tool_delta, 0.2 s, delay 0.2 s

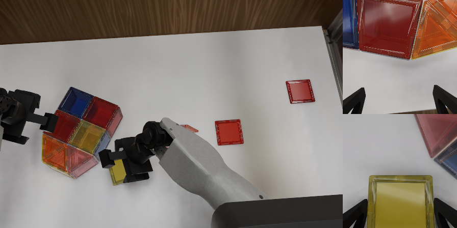R -137 982 219, -53 82 -21, -33 3 94, 76. L -372 871 318, 3 99 12, -25 13 -96, 82. Camera 1002, 0 93 36, 100 0 0

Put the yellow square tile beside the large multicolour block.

R496502501500500500489 L500500500500500500501
